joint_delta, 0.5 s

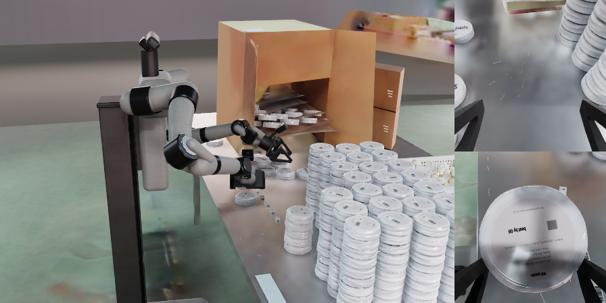R joints -9 71 -41 -130 19 10 -39, 320 -57 118, 6 79 -61, 100 -9 -3, 82. L joints 5 23 -19 -126 27 46 19, 525 80 167, 84 -22 -49, -25 -97 2, 89. Camera -7 -1744 876, 14 93 -34, 99 -15 0

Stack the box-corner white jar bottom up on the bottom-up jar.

R397355392481350821490459 L357306695815338689364501
